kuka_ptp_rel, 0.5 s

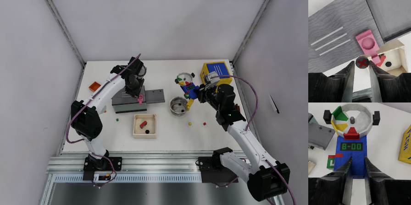R joints 14 54 41 -2 -11 -2, 320 -191 255, 87 42 -25, 44 -90 -1, 16. L joints -28 102 94 -61 -2 -7, 340 130 179, 34 -14 -93, -34 -94 2, 23. Camera -177 15 966, 51 2 -86, 0 -100 -2

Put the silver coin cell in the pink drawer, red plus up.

R: GRIP(0.0)
L: PTP_REL {A1 0.02, A2 0.27, A3 -4.66, A4 4.17, A5 0.48, A6 0.66}
L: GRIP(0.0)
